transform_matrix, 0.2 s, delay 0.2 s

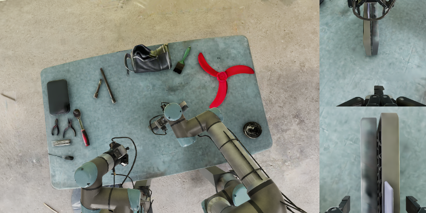R 465 7 115, 0 0 -100, 90 43 0, 87. L 335 256 248, 16 -34 -93, -91 -42 0, 0. Camera 390 76 1233, 13 -2 -99, -17 -99 0
right matrix: -0.425 0.905 -0.002 0.465 0.905 0.425 0.001 0.007 0.002 -0.002 -1.000 0.115; gripper: 0.087
left matrix: 0.390 -0.908 0.156 0.335 -0.842 -0.420 -0.337 0.256 0.372 0.000 -0.928 0.248; gripper: 0.000

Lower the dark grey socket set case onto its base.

right matrix: -0.427 0.904 -0.001 0.464 0.904 0.427 0.001 0.010 0.002 -0.001 -1.000 0.114
left matrix: 0.395 -0.905 0.158 0.336 -0.838 -0.426 -0.342 0.256 0.377 0.003 -0.926 0.250
